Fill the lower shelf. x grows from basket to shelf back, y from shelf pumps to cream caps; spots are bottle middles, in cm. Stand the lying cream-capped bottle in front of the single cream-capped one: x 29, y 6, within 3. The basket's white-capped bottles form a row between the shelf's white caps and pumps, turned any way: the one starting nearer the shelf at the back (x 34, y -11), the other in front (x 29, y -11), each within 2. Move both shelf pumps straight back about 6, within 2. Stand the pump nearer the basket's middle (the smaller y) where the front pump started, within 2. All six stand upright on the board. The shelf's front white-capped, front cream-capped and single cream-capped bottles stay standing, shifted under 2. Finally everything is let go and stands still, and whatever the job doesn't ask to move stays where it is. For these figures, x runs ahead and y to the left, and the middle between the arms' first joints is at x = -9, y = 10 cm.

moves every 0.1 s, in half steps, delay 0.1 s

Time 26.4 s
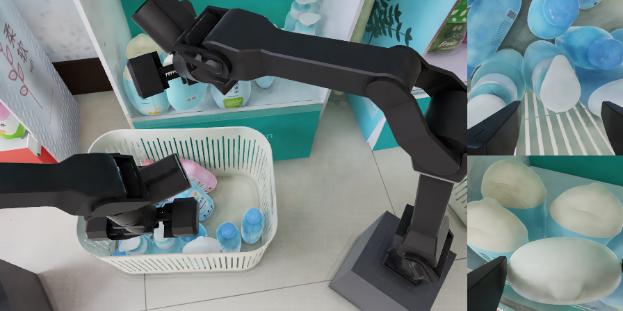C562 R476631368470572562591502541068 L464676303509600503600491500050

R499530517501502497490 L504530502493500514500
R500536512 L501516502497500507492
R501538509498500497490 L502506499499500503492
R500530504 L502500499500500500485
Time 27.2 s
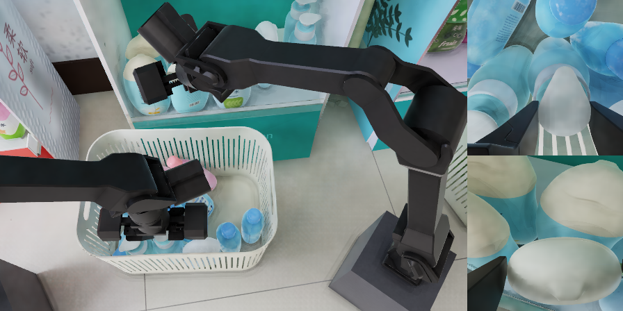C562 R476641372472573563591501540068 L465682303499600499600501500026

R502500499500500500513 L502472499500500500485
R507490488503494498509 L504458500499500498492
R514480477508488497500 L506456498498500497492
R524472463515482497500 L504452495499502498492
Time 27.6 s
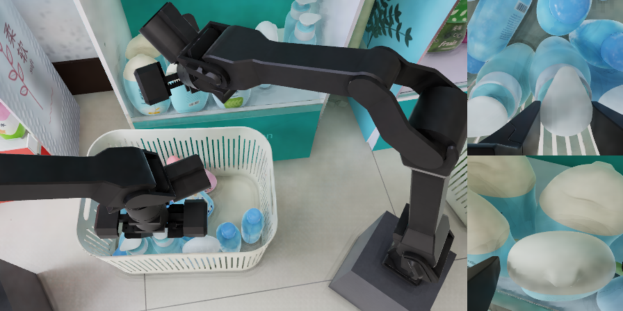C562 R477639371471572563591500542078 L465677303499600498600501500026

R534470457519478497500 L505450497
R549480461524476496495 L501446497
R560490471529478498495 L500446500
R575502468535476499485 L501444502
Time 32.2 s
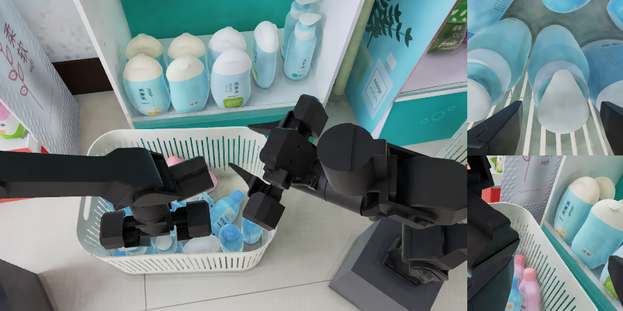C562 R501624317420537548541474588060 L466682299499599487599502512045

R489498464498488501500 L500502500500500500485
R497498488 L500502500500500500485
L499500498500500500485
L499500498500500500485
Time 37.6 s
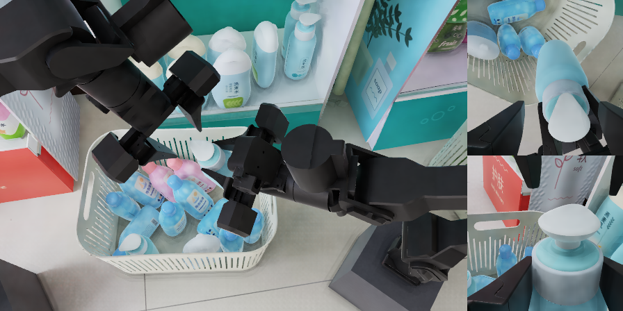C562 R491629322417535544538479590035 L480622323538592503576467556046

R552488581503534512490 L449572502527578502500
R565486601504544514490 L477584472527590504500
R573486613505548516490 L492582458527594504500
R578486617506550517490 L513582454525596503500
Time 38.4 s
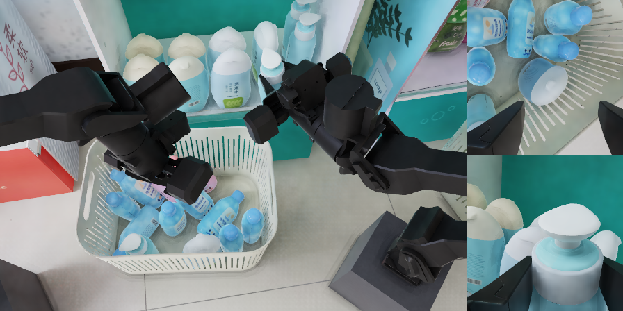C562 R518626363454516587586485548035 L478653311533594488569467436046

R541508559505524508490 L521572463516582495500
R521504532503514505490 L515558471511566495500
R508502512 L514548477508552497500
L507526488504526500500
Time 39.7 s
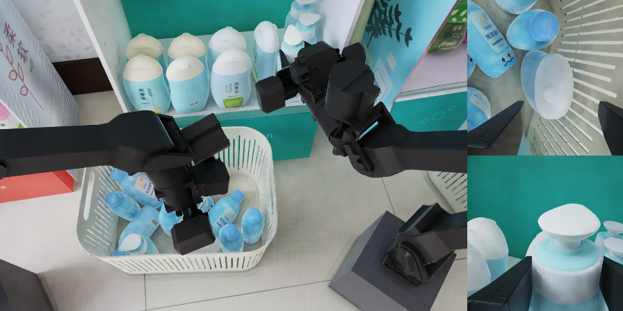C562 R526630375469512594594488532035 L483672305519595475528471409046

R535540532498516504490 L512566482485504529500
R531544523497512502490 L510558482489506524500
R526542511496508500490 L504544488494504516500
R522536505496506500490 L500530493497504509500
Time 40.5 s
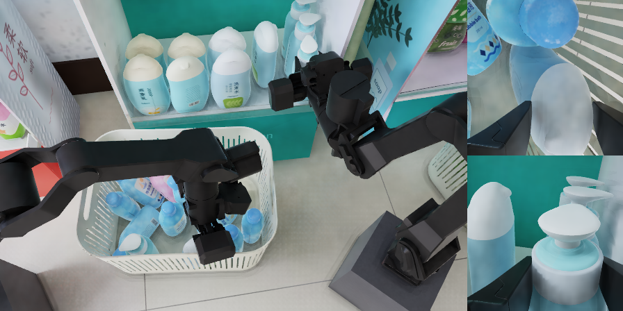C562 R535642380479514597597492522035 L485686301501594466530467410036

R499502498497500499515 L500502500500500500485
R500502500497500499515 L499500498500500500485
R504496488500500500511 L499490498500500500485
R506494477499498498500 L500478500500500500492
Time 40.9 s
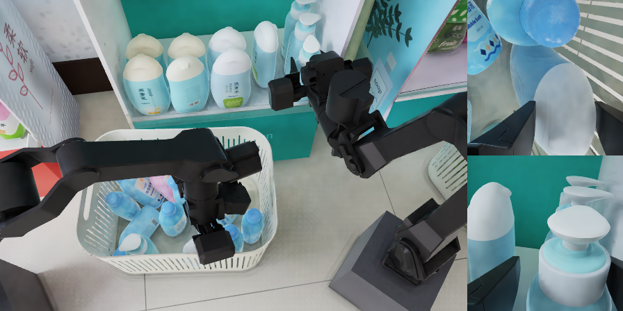C562 R535641380479514597597492522047 L485686301500594466530468410032

R509492466 L497468507501496502492
R509492463498496497500 L493462514502492503492
R503486446498490494500 L486450519503482505490
R497480428497484492500 L482436524503476505490
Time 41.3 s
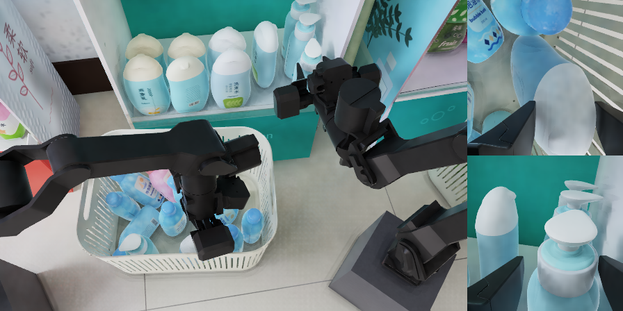C562 R536638372477514596596491525047 L483679303500594467535469412032

R478474407495472489513 L489414526507466503490
R462472396495464484513 L495396529509458499490
R451476384496456483531 L515382538513450487490
R451478377500450486524 L533380543514450477490
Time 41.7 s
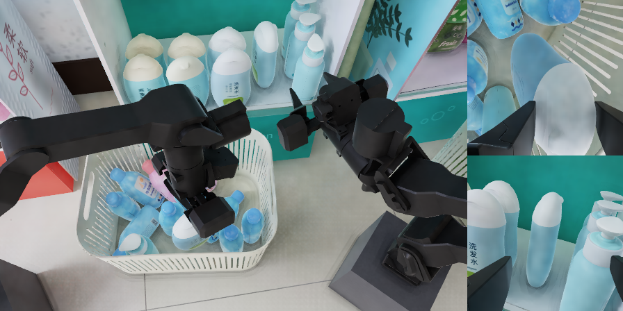C562 R531633355459519589588484544067 L482662307506596472555473421032

R453478376502446484514 L554382546513452468490
R455478374502444484500 L566384543509452463490
R458480384502444484500 L568396539504458462490
R462482393503448486500 L564406537501464461490
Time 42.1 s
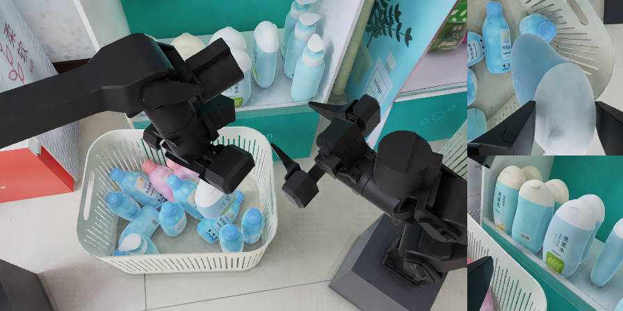C562 R520627327428524565560475576086 L495637317537592487574463444032

R471486419502460489500 L553428530500472467490
R475488435503468491500 L544442524500480474490
R487494468501484494500 L525470513500490486490
R495502489501494497500 L508488505500496496490
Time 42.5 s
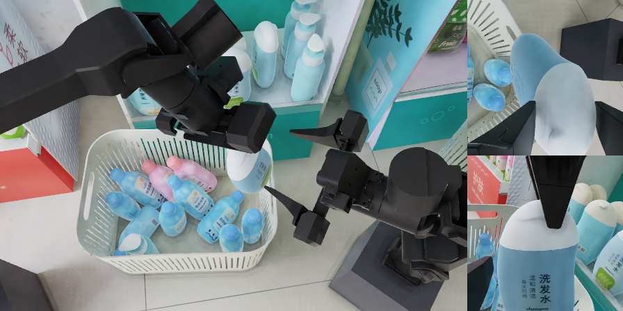C562 R515623314416526547540471587086 L503626322554584494573450454032

R503504501
R502504499 L500496500
L500496500
R500504500
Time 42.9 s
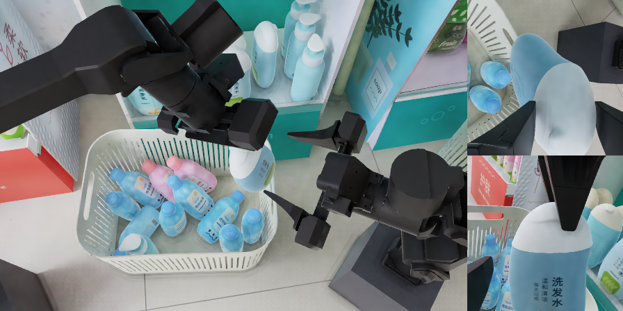C562 R515624314416526547540470587086 L503627322553584494574450455032

hold
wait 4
R487508509
R471514514
R455518522
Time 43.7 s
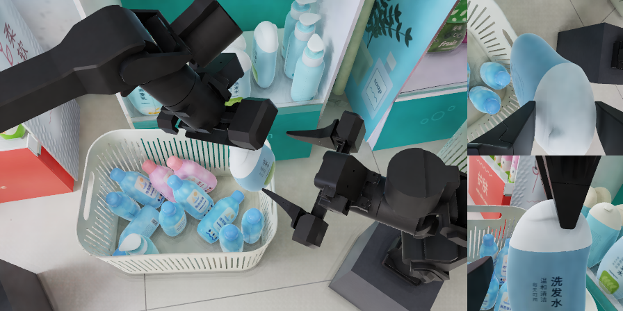C562 R514625315416526548540471587086 L503626322554584494574450455032

R448518526499498503500
R457516523
R470510517
R485504510500500500492
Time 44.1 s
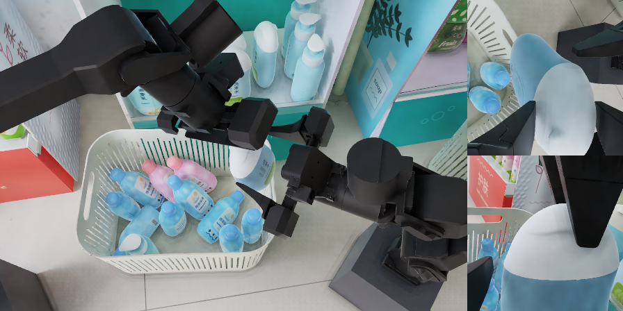C562 R504629320416527547540471587086 L503626322554584494574450455032

R494502506500500500492
R498500501500500500485
R498500501500500500485
R499498498502500499485 L500498500502500499519
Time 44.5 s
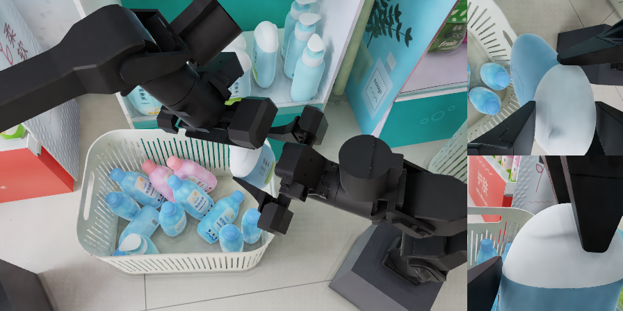C562 R503630320416527546539471588072 L503626322554584494574450455032

R500498500500500500485 L500500500500500500519
R500498500500500500485 L489488498500502500513
R498498501500500500492 L479474501
R509496518499508506492 L475476502501496502500
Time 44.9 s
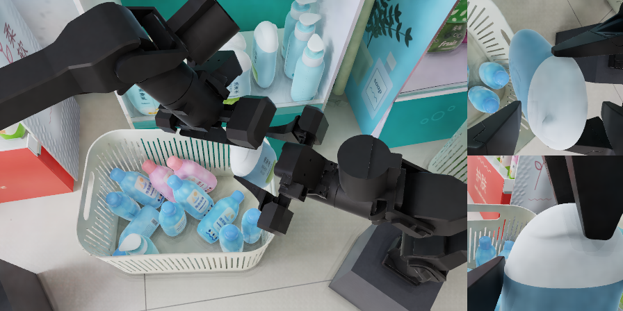C562 R504630321416528547539471587071 L502624321554584494573449454050

R518496536498518511492 L477480501499492503500
R532496560496530517490 L483502499498488504500
R540496577495540522490 L487514499495482503500
R550496596496548527490 L494538499493472504500
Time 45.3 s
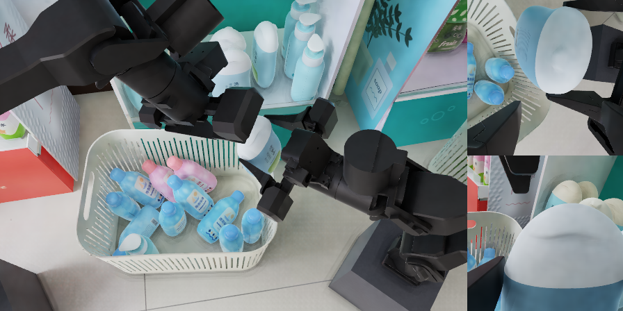C562 R509629331424521562558478579071 L498622321553584497577450461050

R556496609496554531490 L498556501493466507500
R553496608498550530490 L502572503492458505500
R545498599500544526490 L503576508491454504500
R526500581502532518490 L506578513489448502492
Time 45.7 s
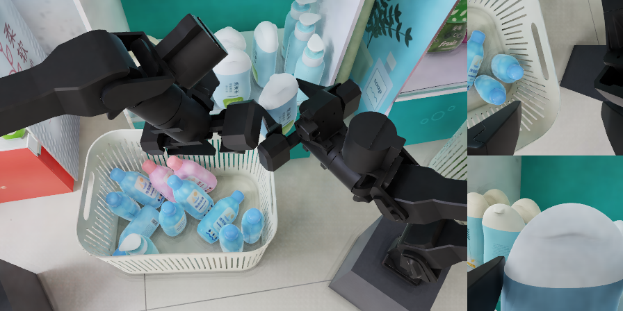C562 R519629352447509584584493554070 L498634321550586506586451486050

R509502566501522509490 L504578517488448503492
R501502535501510502490 L500580519488444500485
R500502512 L497584521487440499485
L495604525487430494485
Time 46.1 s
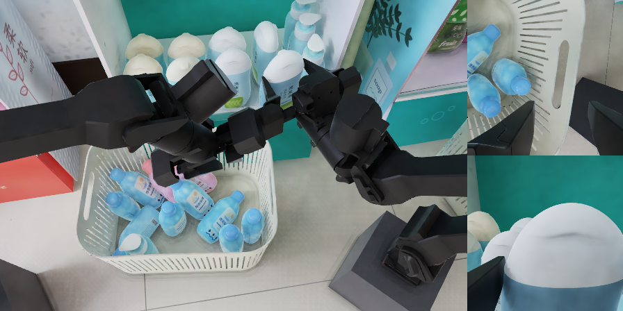C562 R520629361455506589589496545070 L499649325545587517584451524021

L491618527486422493486
R494492499 L487642532487428494486
R500500500500500500490 L500500500500500500496
R500500500500500500490 L500500500500500500494
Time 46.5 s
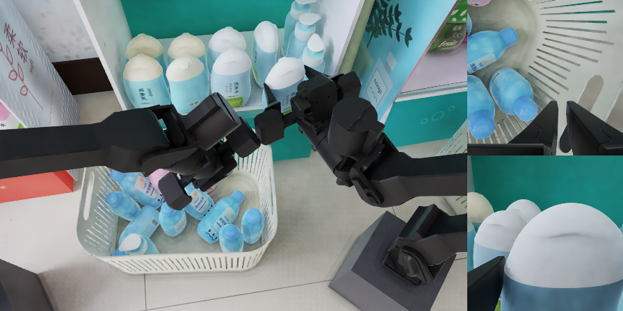C562 R521633361457510590590493544070 L499659327543587523576452544000

R503506501 L500508500
R502510499 L497506499500506504500
L498504501
hold
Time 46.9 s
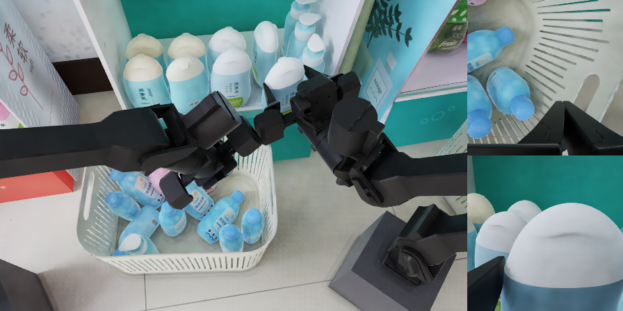C562 R521633361457510590589493544070 L499660327542588523576452543000

hold
L498504501
hold
hold
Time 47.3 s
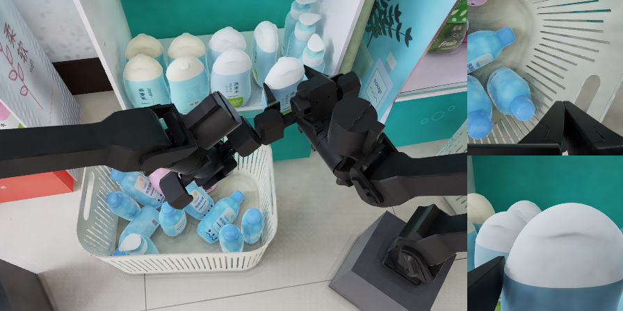C562 R521633361457510590590493544070 L499660327542588523577452543000

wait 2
L477508491
L454516484
R496494517502502503490 L451544486499494498500
R493490533506506506490 L460562493499488498500
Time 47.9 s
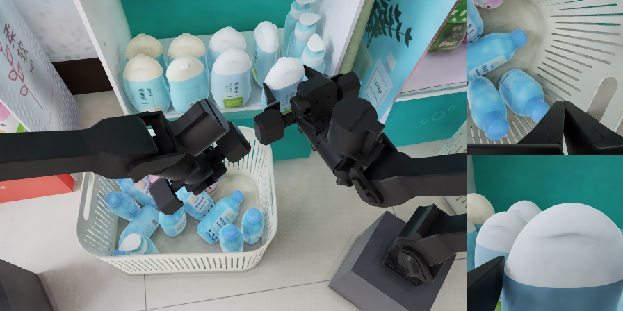C562 R521633362457510590590493544070 L492664324542588523576452544000

R492492550507508507490 L493588512496472498500
R489496557509510506490 L522604531494458494500
R493506548508508505490 L544600538494460494500
R496514534504506502490 L551590539496468493500
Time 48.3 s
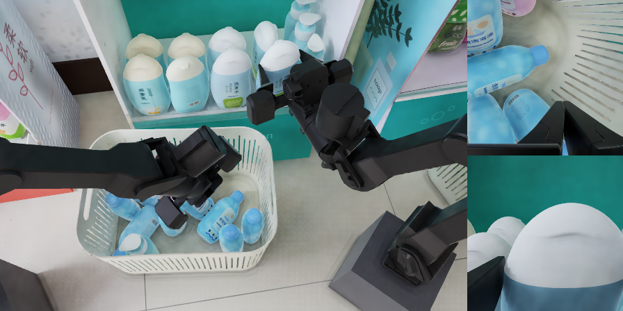C562 R519632372462503593592496538070 L494684329538588530562452562000

R500526522 L544570531498480497500
R501530516502504499490 L531558523499488498500
R499536510 L515530512
R498538508 L505510504
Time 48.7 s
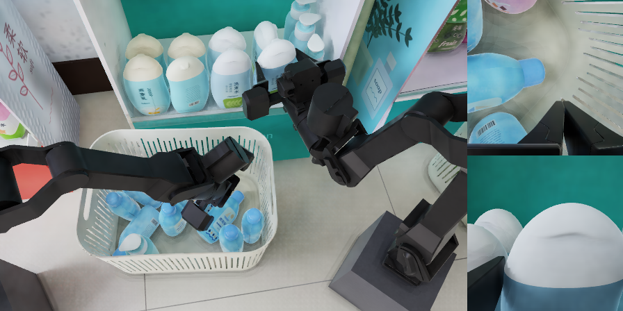C562 R519638375465502593593495535070 L500695333536588532555452568000

R499534506
R501524502
R502514499
R502504499
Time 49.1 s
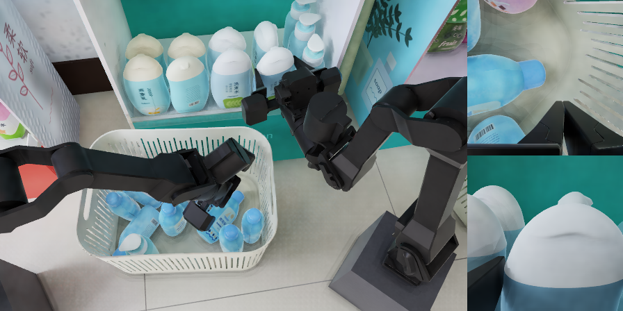C562 R519643376465502594594495535070 L500695333536588532555452568000

R500502500497500499514
R500502500497500499513
R509494485494500499510
R518488469492498498500
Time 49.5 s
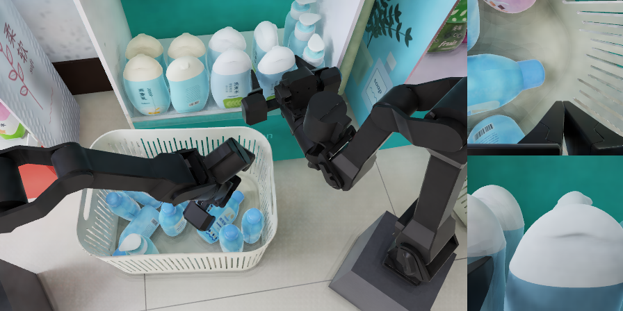C562 R519642375465502594594495535081 L500695334536588532555452568000

R529474448483496496500
R536462434477496494500
R550452423466496491500
R561446420457498489500
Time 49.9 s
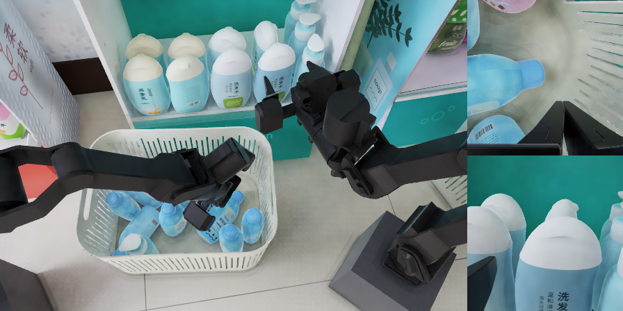C562 R525635365463514592593497538082 L500695334536588532555452569000

R555450431463500491500
R544460443471500492500
R524478470486500497500
R508492490
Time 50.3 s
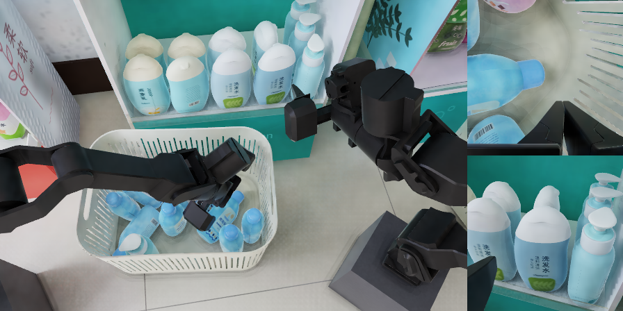C562 R534626353465536586593500538082 L500695334536588532555452569000

hold
hold
hold
hold
hold
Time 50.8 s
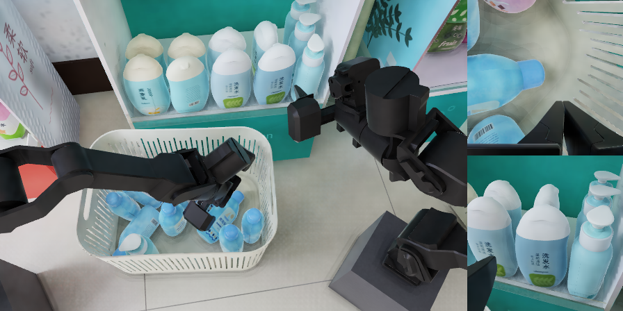C562 R535625353464537586592501538082 L500695334536588532555452569000

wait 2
L507520503502510503500
L513538506503520508500
L513554506504526509500
L513560501504526509500
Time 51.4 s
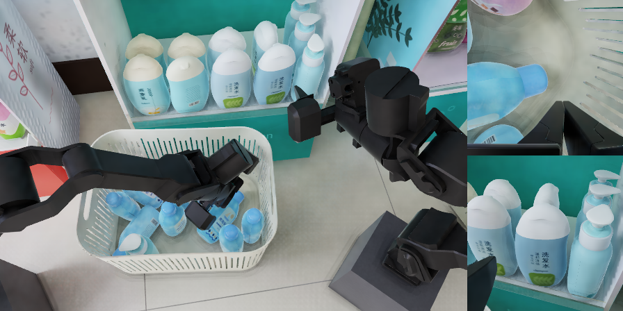C562 R535625352464537586592501538082 L502702334536588530564454562000

L507548500502516506500
L504534500501508502500
L500516496499502506500
L493506490497500509500
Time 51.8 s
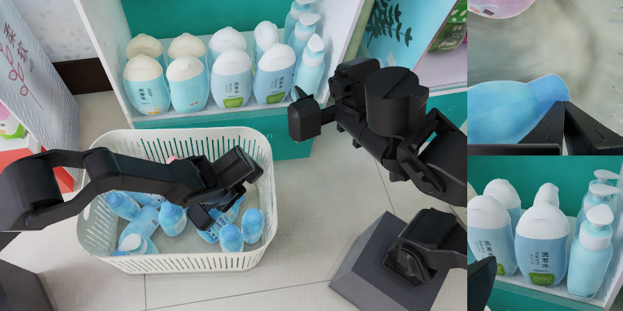C562 R535626352464537586592501538082 L503709334535589528569455556000

L492500488496498512500
L491502487494500513500
L490504485494500513500
L489504486494498513500
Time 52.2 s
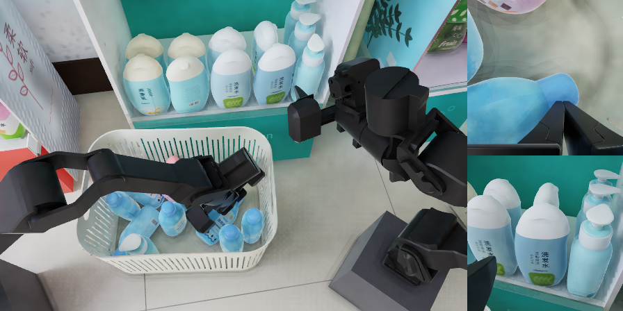C562 R535626352464537586592501538082 L501709332527593525573464558000

L490504485494498513500
L487504484494500513500
L486504483494500513500
L486506483494500513500
